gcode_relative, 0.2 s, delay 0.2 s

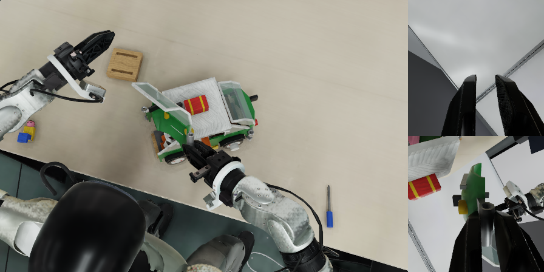R 234 -31 233, 38 85 -36, -78 50 38, 13. L 354 178 295, 89 -45 -1, 34 68 -65, 18. Camera 55 -128 928, 28 11 -95, 36 -93 0

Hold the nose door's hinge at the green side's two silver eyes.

T1 G91 G1 X0.0 Y0.0 Z0.0 A0.0 B0.0 C0.0 S0.0
T2 G91 G1 X2.0 Y2.1 Z15.3 A-7.5 B2.4 C2.2 S24.6
